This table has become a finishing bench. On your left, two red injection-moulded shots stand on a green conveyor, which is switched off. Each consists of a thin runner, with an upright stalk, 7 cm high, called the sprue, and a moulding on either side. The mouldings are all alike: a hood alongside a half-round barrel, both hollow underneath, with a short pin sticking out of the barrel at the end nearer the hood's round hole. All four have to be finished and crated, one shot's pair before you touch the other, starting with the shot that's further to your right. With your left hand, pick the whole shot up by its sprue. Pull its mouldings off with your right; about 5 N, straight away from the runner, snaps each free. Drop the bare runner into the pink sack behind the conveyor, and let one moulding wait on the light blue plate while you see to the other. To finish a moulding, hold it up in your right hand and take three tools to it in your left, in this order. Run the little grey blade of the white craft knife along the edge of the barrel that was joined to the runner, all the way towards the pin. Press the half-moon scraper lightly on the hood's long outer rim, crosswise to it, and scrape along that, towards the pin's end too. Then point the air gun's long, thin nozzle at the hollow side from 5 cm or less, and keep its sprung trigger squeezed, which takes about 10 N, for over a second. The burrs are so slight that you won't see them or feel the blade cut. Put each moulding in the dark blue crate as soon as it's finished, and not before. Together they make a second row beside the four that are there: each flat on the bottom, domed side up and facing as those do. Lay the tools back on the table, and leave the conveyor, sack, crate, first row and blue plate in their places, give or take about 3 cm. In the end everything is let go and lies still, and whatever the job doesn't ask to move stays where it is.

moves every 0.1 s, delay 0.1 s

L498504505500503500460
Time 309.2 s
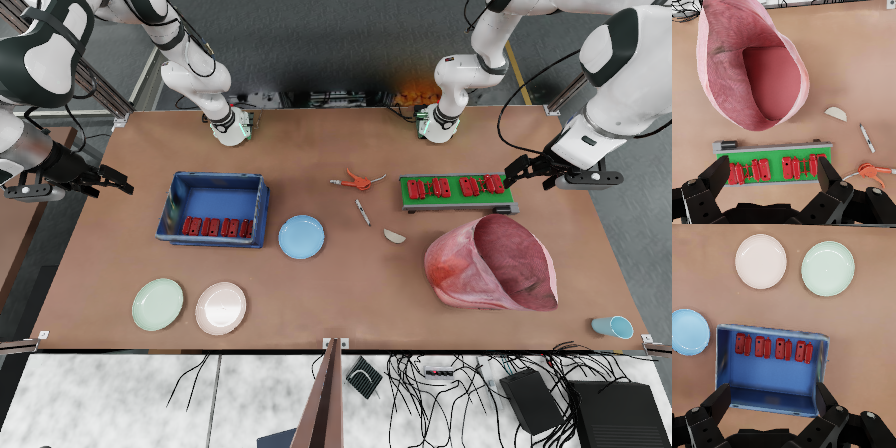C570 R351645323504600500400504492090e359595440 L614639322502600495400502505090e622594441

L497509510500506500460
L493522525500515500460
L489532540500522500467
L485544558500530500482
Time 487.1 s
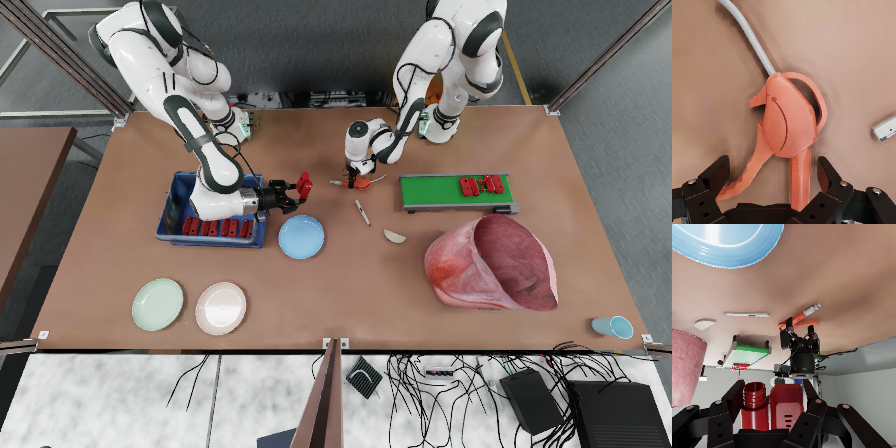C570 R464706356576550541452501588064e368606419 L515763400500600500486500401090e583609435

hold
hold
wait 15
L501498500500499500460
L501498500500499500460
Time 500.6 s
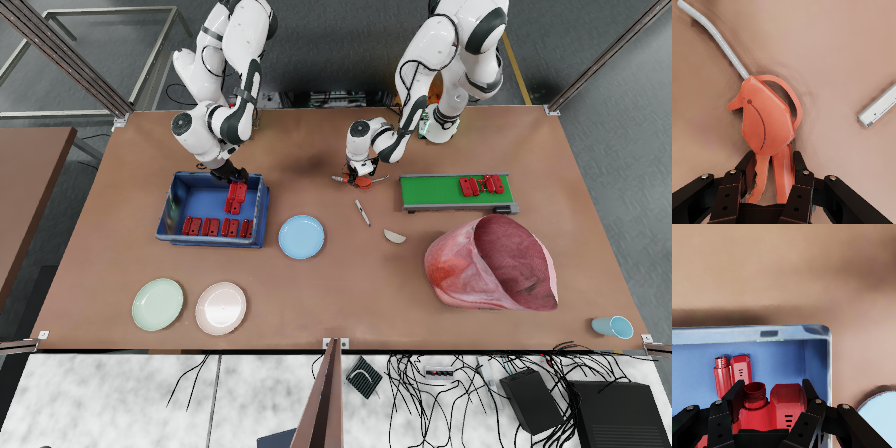C570 R395726378509600503599491496064e424626486 L517761399500600499468500405043e585607436

hold
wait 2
L500499501500499500540
L500499501500500500540
L500499500500500500540
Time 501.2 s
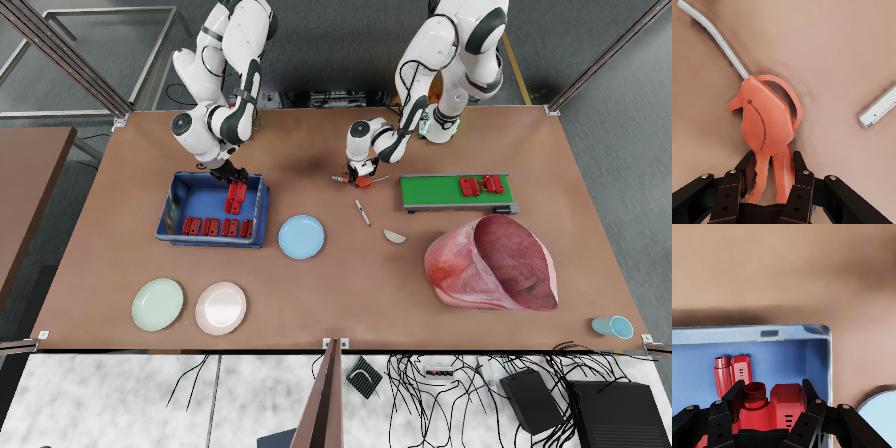C570 R395726377509600503599491495064e424626486 L517761399500600500468500405050e584607436

L500499500500500500540
L500499500500500500528
L500499500500500500516
hold
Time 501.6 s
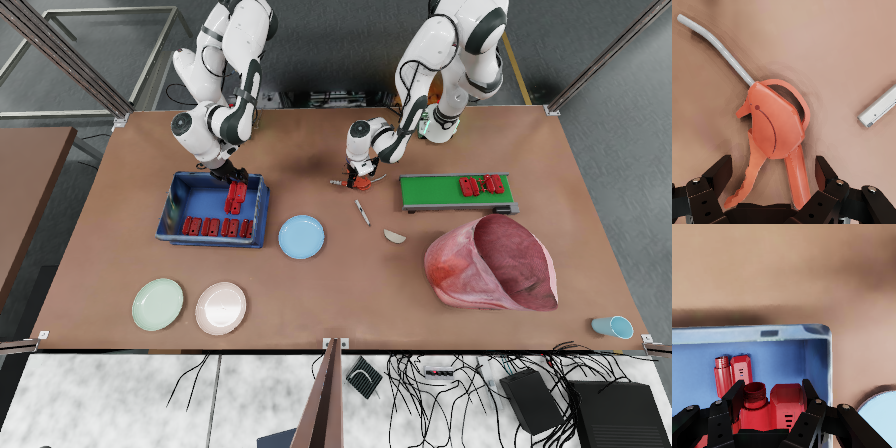C570 R395726377509600503599491495064e424626486 L517761399500600500468500405088e584607436

hold
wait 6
R500505500 L501496500
R500510501 L501493500
R499524501e508510495 L505479500
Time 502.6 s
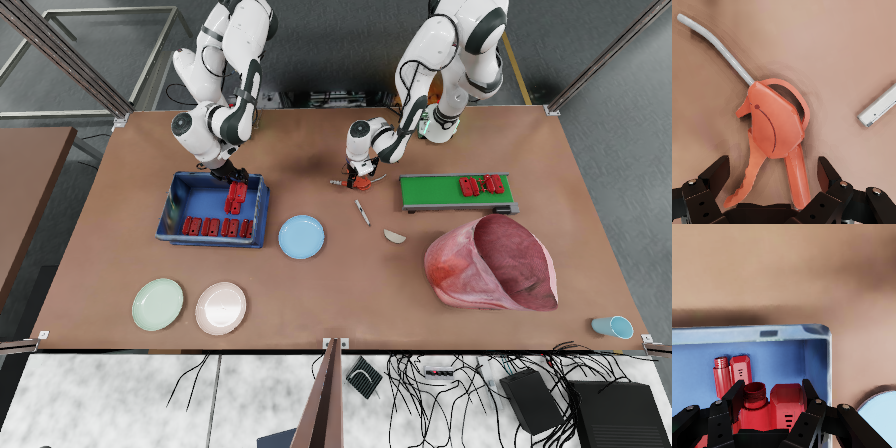C570 R395727378510599503599490495064e425626485 L517761399500600500469500405090e585607437

R498535500499500501490e510511491 L509466500
R494547499 L524450500500505499500
R491554499498500503490 L539438500501511499500
R491553500498500503490 L561435498501523499500
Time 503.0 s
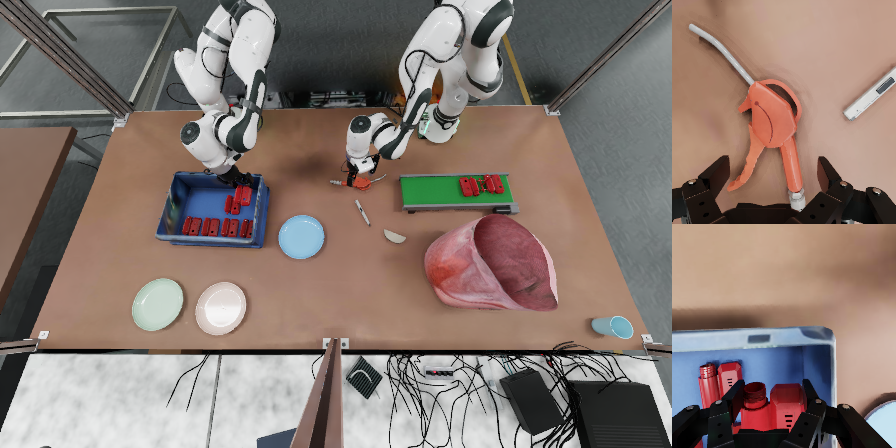C570 R397739378510599503599490495064e428629481 L518751397499600499466499406090e592602441

R492550500498500502490 L577436497500533499500
R494541499 L589444497500544499500
R497533498 L594451498500551499500
R500522496 L596458499499555499500
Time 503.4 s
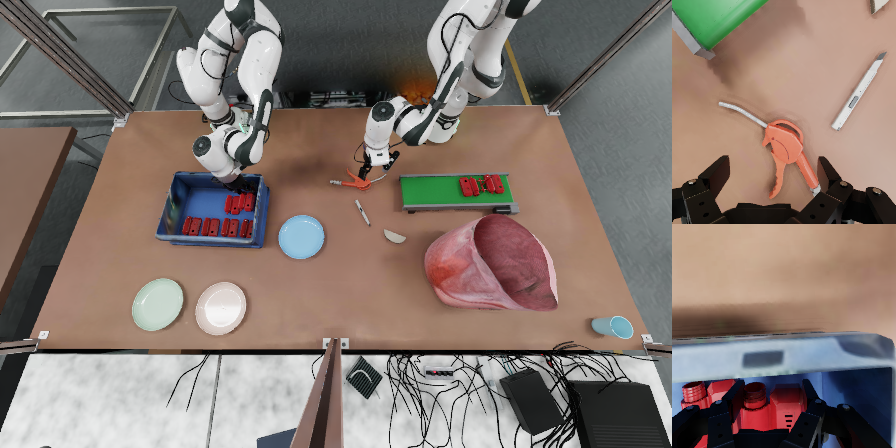C570 R394754379509600503599491493064e432633475 L538733394500600500433500426090e609593453

R503515495498498500490 L596463498499557499500
R504508494497498500490 L596467498499557500500
R505504493497498501490 L596469497499558499500
R505501494497498501490 L597472496498558499460
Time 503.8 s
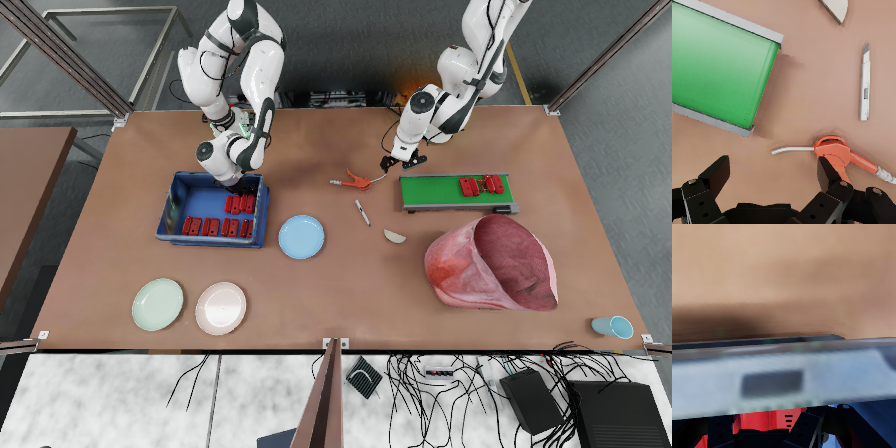C570 R394759379509600503599491493064e433635472 L565723391499600501403499476090e627591467

R505499494498498501490 L596473496498558499460
R505499495 L595476495498558499460
R505499495 L595477495498558499467e547521556
R505499495 L594480495497558499482e540523554
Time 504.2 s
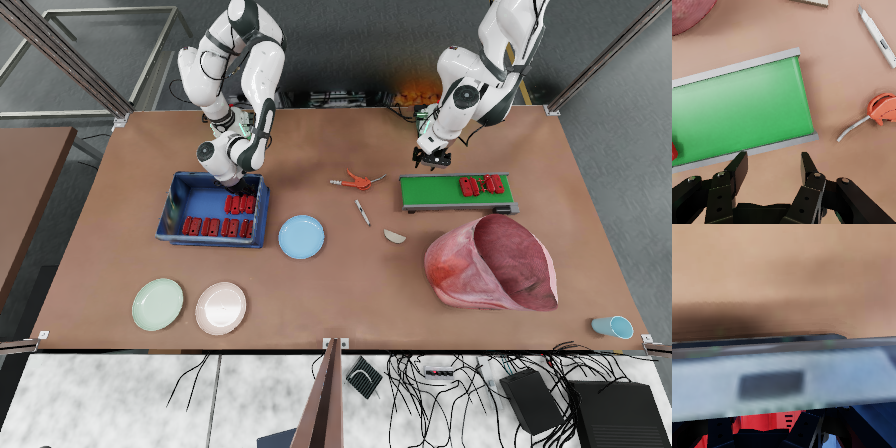C570 R394759379508600503599492493064e433635472 L592716388499600502407498536049e643594480

R504498496 L595482494497558499492
R503498498 L596485494497558499500
R502498500 L594487495498557499500
R502499501 L593491494498552499500
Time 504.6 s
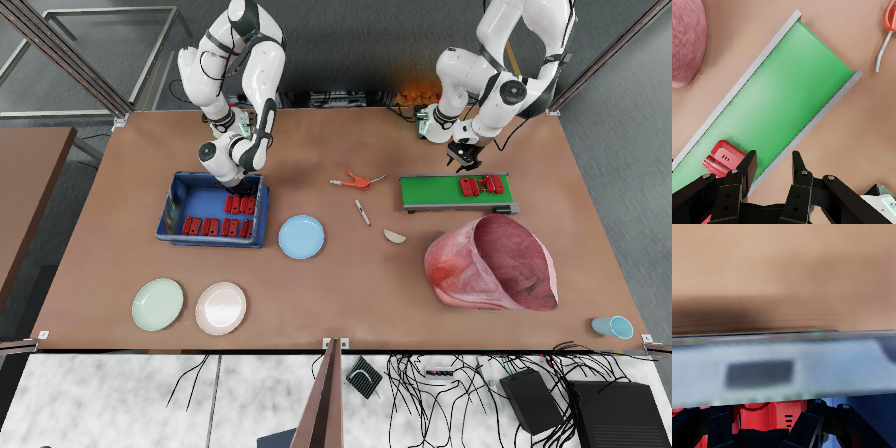C570 R394759377508600502600493495064e433635472 L620713386498600501444498582040e653600491

R502499502 L593493493498548499500
R502499502 L587499491498536498500
R502499502 L581505491498526497500
R502499502 L563508494499515496500
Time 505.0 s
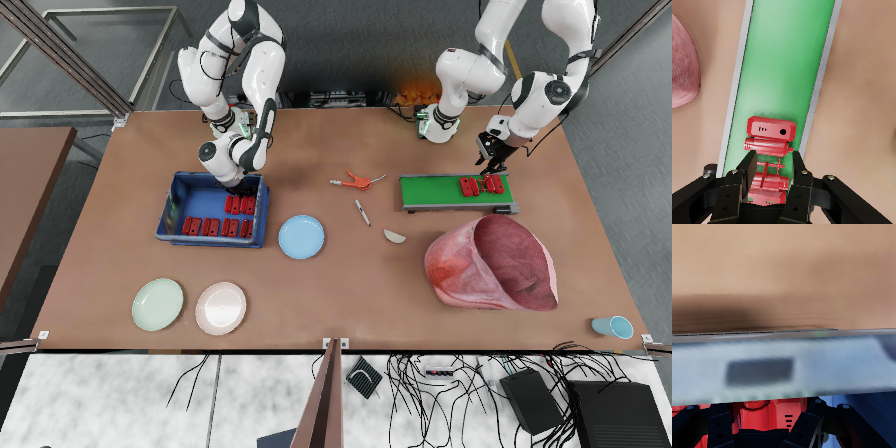C570 R394759377507600501600493495064e433635472 L645713384495600501481498598040e659604496

R502499502 L547509494499509495500
R502499502 L531506494499505494500
R502499502 L522503494499503494500
R501499502 L518501494500503494500
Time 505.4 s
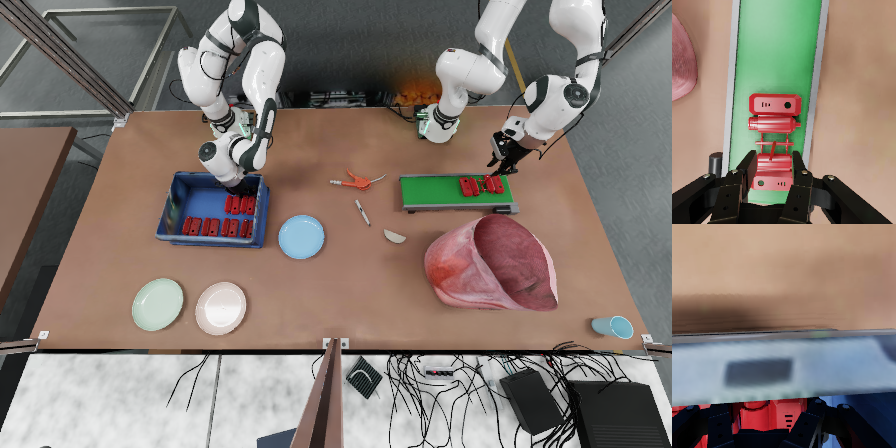C570 R395759377508600501600493495064e433635472 L652716384494600500487499599040e661605497

R501499502 L518501495500502494500
L518501495500502494500
L518501495500502494500
R498499502 L515501496500502494500
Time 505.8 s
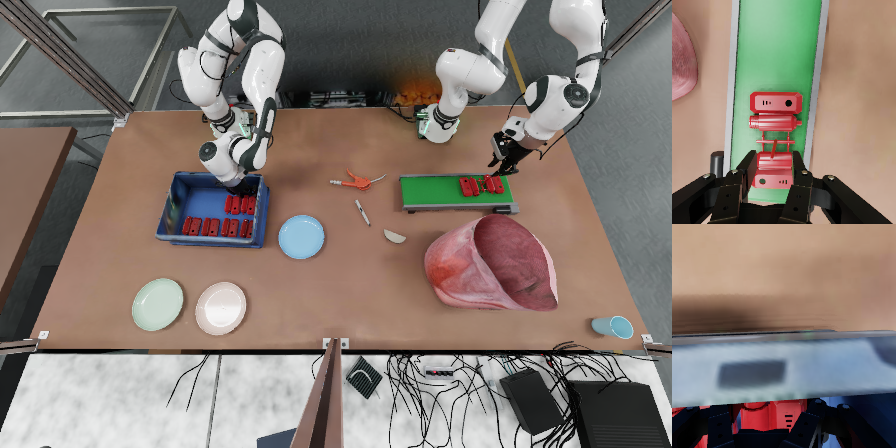C570 R395759377508600501600492495064e433635472 L653715383496600500488500599040e660605496

R498500501 L512501497500501496500
R497500501 L507501499
R497500501 L503500500
R497500501 L501499501
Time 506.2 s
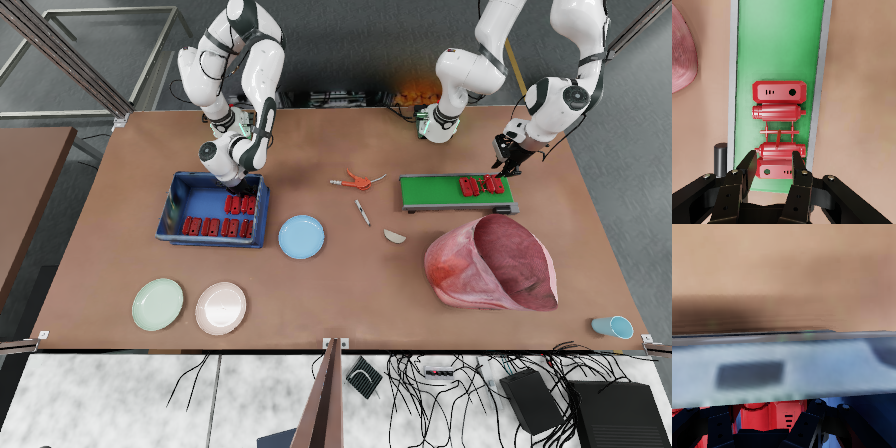C570 R395759378508600502600492495064e433634472 L656716382499600500489500599040e659604495

R498499501 L499498501
L498498501
L498499501
L497499501
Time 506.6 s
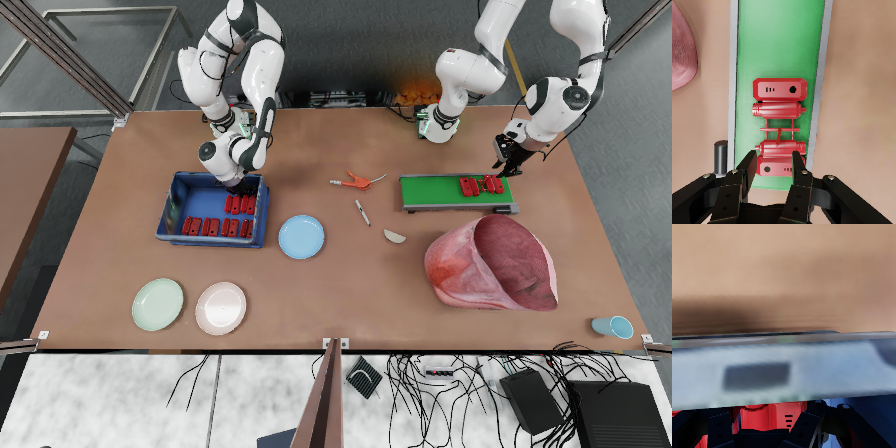C570 R395759378508600501600492494064e433634472 L657716382500600500489500599040e658603494

L497500501
L497500501
L497500501
L497500501
L497500501
L497500501
L498499501
L498499501
L498499501
L498499501
L498499500
L498499500
L499499500
hold
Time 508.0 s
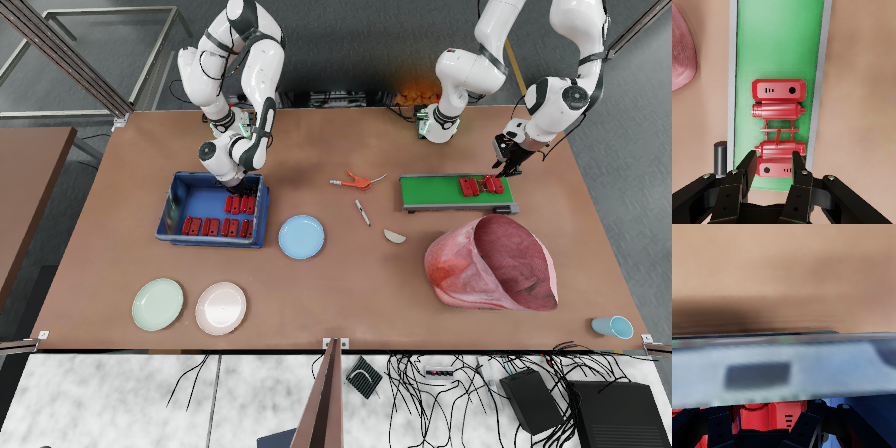C570 R395759378508600502600492495064e433634472 L657716383500600500489500599040e658603495

hold
hold
hold
hold
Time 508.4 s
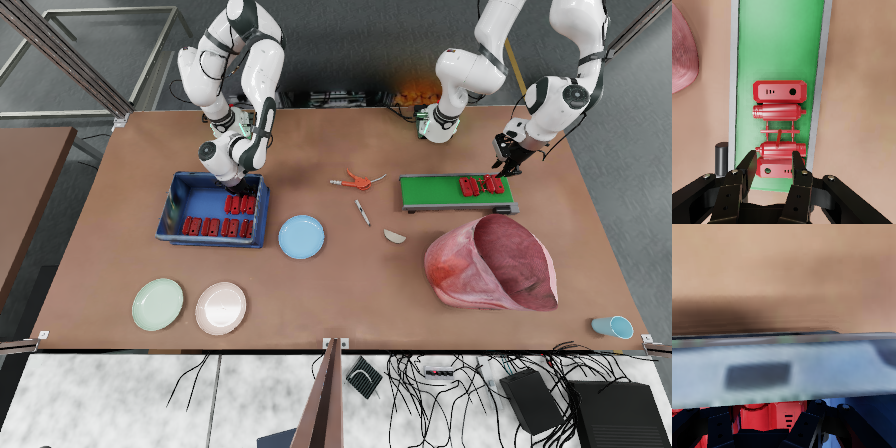C570 R395759378508600502600492495064e433634472 L656716382499600500489500599040e659604495

hold
R500500500500500499514 L501503501
R500500500500500499509 L500506501
R501498500500500499509 L500513501
R501496499 L500520500
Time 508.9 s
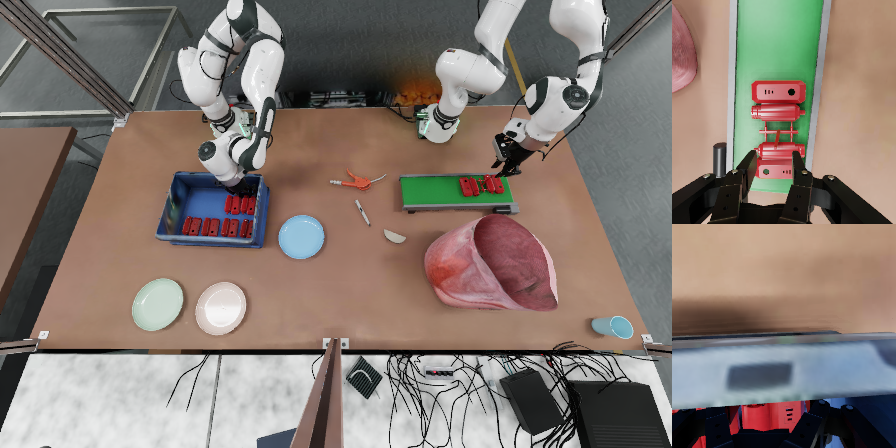C570 R395759378508600502600492495071e432634472 L656716383499600500489500599040e659604495

R501488498 L500528498
R501480498 L501534497
R502465498 L503534497501500497500
R503453497 L505532496503500496500
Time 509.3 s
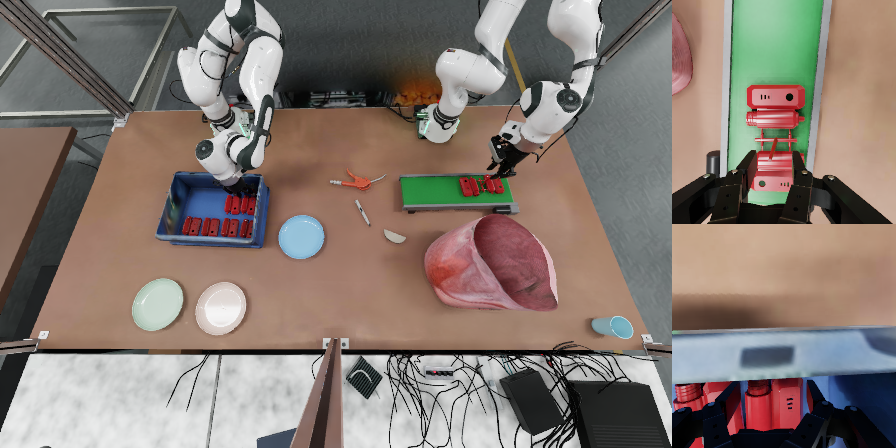C570 R394753376508600501600492496073e431632474 L654724384495600498489502599040e660604494

R504439497 L507524495503500495500
R505431496 L509517494503499495500
R505429496 L510512494502499494500
R505431496 L510508495502499495500
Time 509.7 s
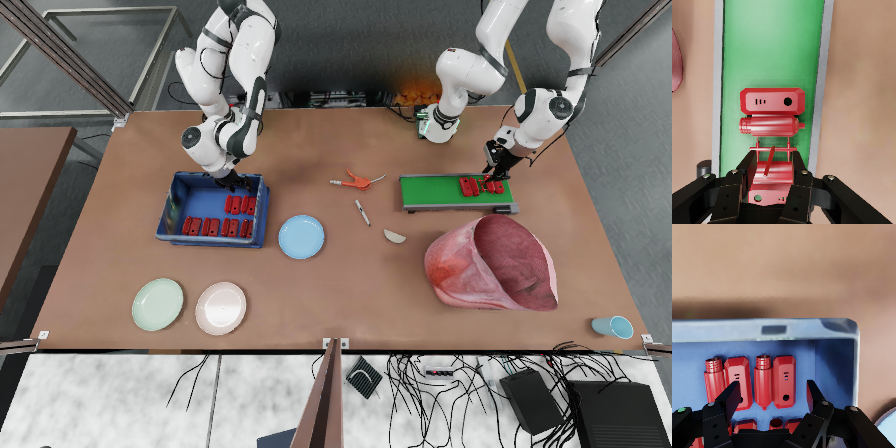C570 R394733376509600502600491497073e427627480 L654728384495600499490501599040e660602490

R505445496 L510507495502499495500
R506456494e506514513 L510506495502499495500
R505474494499502503500e511518507 L510506495502499495500e495493483
R503485493499502505500 L509506496502499496500e496493483
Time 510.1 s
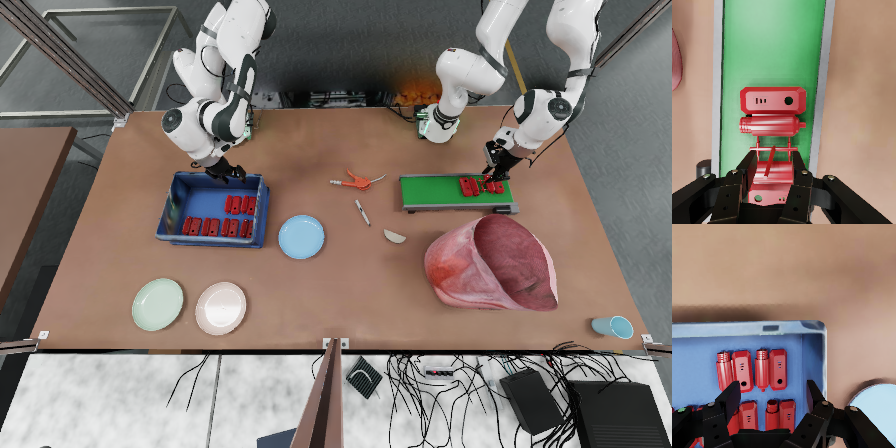C570 R395719376514599503599487496073e423624485 L654729384497600498489501599040e659601488

R500492494498502506500 L508505497502499496500
R500494494498502506500 L507504498502500497500
R499494494498502506500 L505502500
R500494494498502506500 L503501501
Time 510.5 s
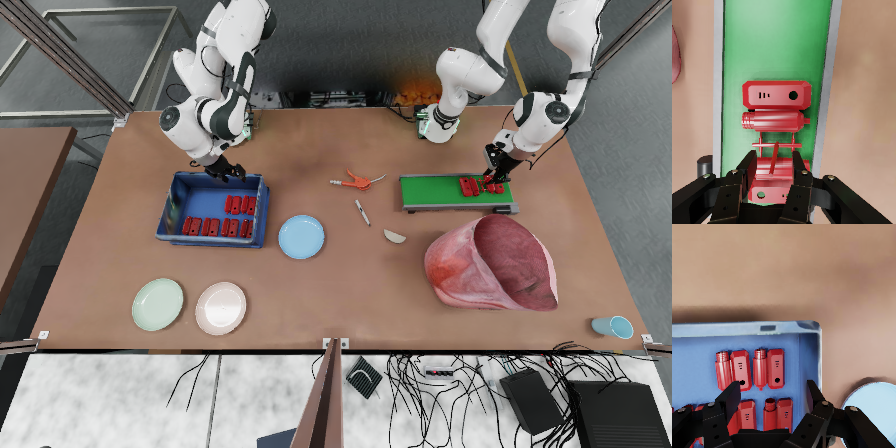C570 R395718376513599503599487496073e424625485 L656730383500600500489500599040e658600485

R499495493498501506500
R498497494498500505500
R497498495499500504500 L498499501
R496499496 L498499501
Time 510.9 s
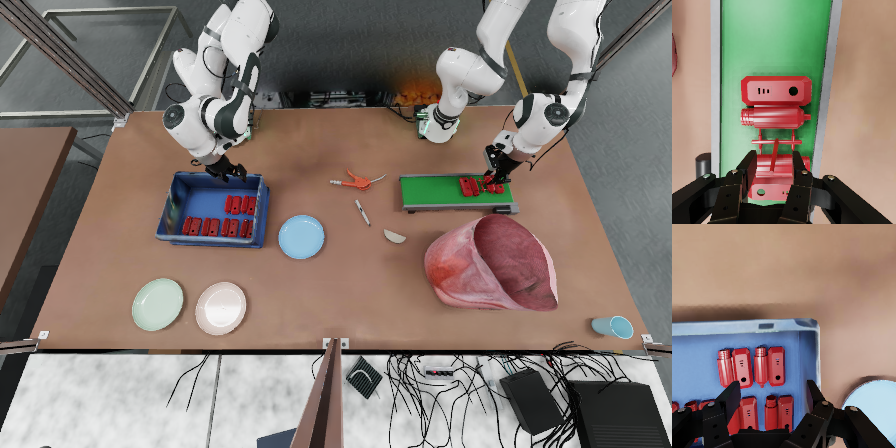C570 R396717375509600502600491495073e426628486 L657730383501600501489499599040e657599484

R497500497 L498499501
R498500497 L498499501
L498499501
R502500500 L498499501
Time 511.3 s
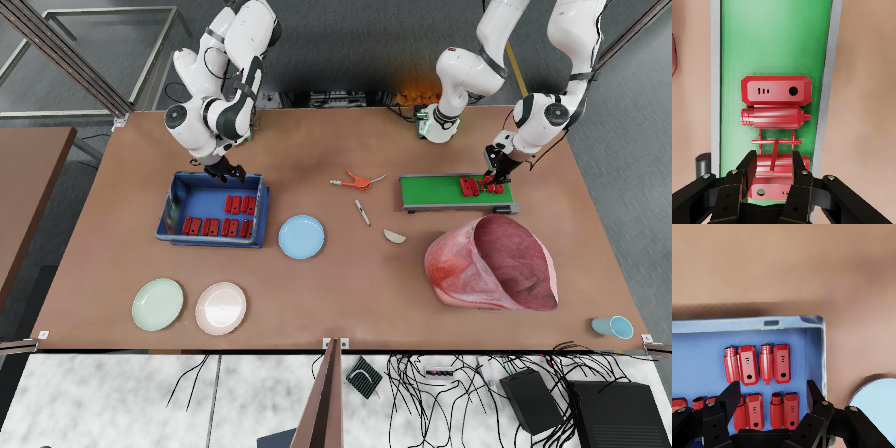C570 R394717375507600501600494494073e427630486 L657730383501600501489499599040e657599484

R504500500 L498499501
R504500501 L498499501
R504500501 L498499501
R503501501 L498499501
R503501501 L498499501
R503501501 L498499501
R503501501 L498499501
R503501501 L498499501
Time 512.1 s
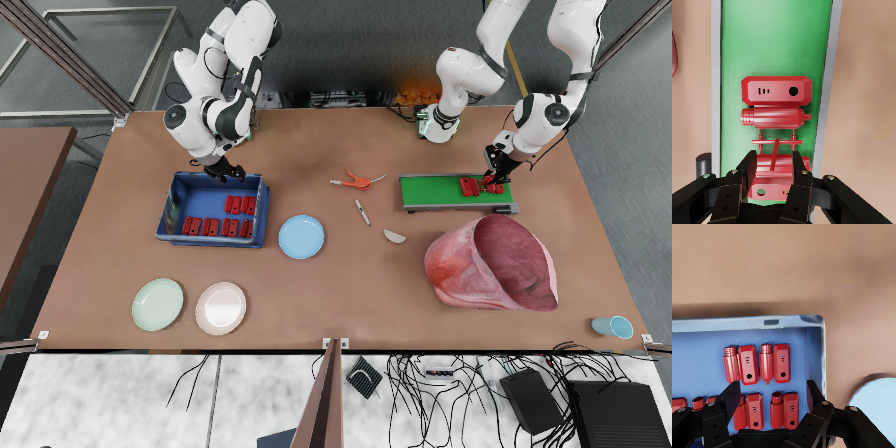C570 R394717374507600502600493495073e427630486 L657730383500600501489500599040e658599484

R502500500 L498499501
L499500502
hold
hold
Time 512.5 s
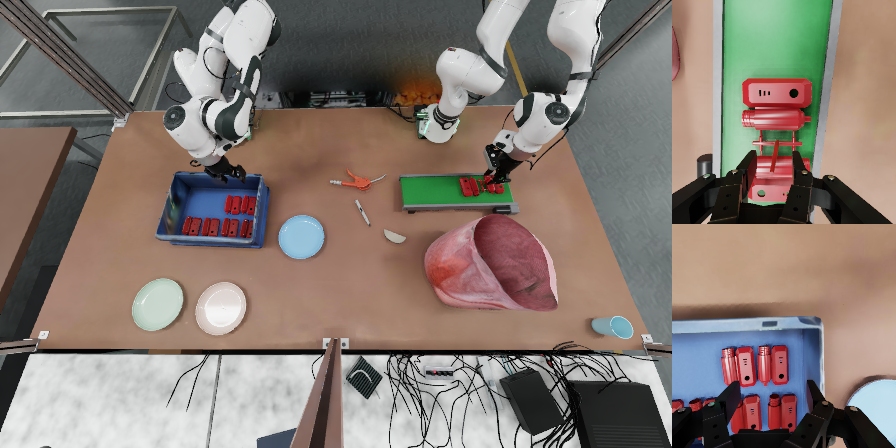C570 R395717375508600503600492495073e427629485 L656730383499600500489500599040e658600485

hold
hold
hold
hold
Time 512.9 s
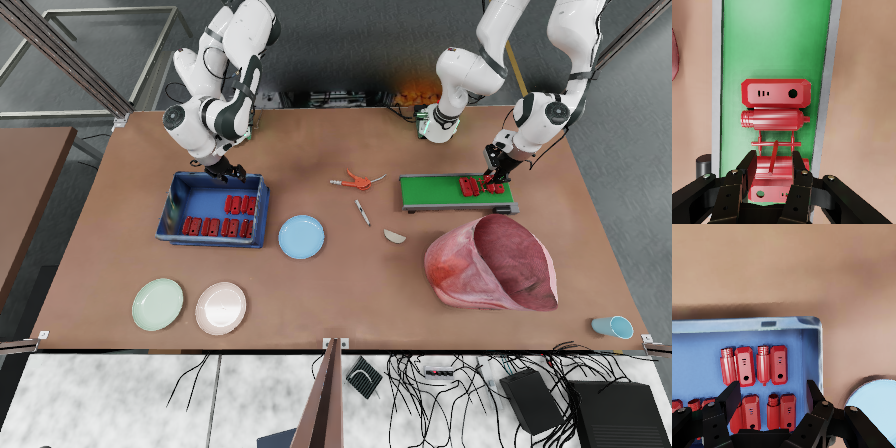C570 R395717375509600502600492495073e427629485 L656730383500600500489500599040e658600485

hold
hold
hold
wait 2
L500500500500500500460
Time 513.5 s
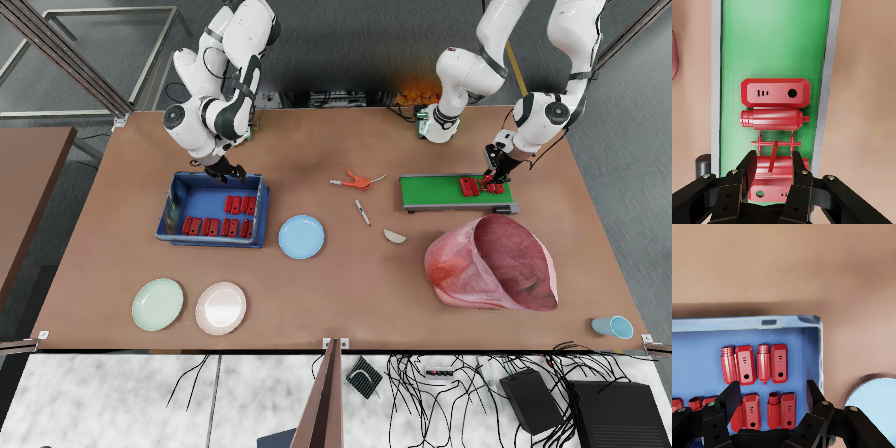C570 R395717374508600502600492495073e427629485 L656730383500600500489500599040e658600485

L500500499500500500460
L500500499500500500461
L500500499500500500476
L500500499500500500491
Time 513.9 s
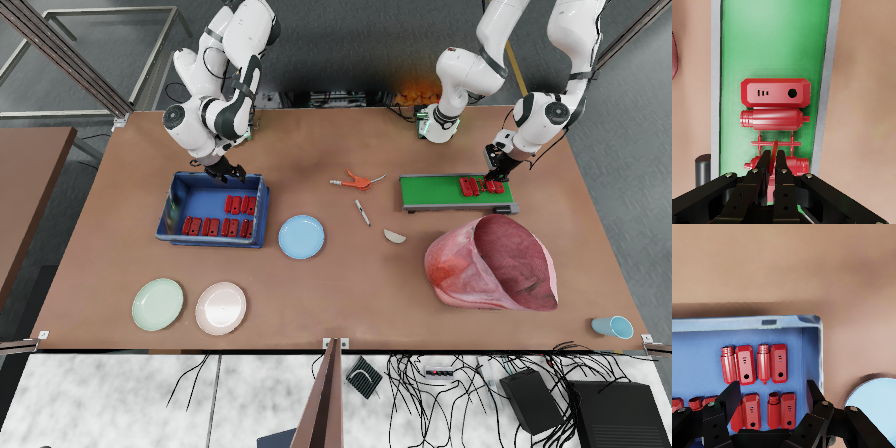C570 R395717374508600502600492495073e427629485 L656730383500600500489500599005e658600485

hold
hold
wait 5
R500500501499499500507 L500497499
R500499501499497500507 L500494499
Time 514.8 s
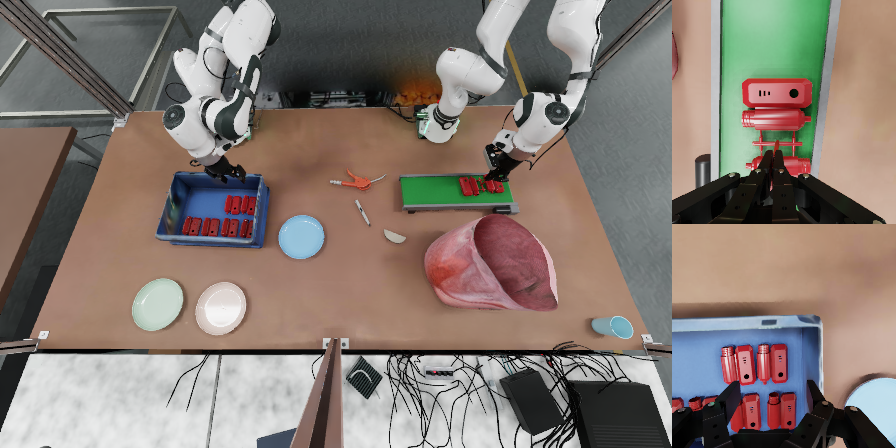C570 R395717374508600502600492495073e426629486 L656730383500600500489500599005e658600485

R500497501499492500507 L497483499
R500494501499487500500e504506501 L494471498500501500496
R499490500499480500500e501502501 L479457495500502501496
R499487500499474500500 L466447493499502502496
